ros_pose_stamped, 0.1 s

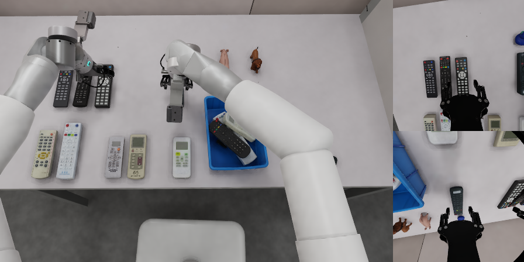R 601 13 76, 25 7 -97, 4 100 8, 60. L 645 260 80, 33 1 -94, -3 -100 -2, 70. Camera 148 -5 849, 36 -5 -93, -4 -100 3
right_pose: {position: {x: 0.6011, y: 0.0126, z: 0.0761}, orientation: {x: 0.024, y: 0.991, z: 0.037, w: 0.124}}
right_gripper: {position: 0.0603}
left_pose: {position: {x: 0.6451, y: 0.2604, z: 0.0801}, orientation: {x: -0.986, y: 0.014, z: -0.166, w: 0.006}}
left_gripper: {position: 0.0698}

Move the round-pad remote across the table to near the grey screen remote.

right_pose: {position: {x: 0.5804, y: -0.0306, z: 0.1120}, orientation: {x: 0.133, y: 0.983, z: 0.057, w: 0.114}}
right_gripper: {position: 0.0615}
left_pose: {position: {x: 0.6457, y: 0.2609, z: 0.1126}, orientation: {x: -0.985, y: 0.012, z: -0.171, w: 0.003}}
left_gripper: {position: 0.0724}
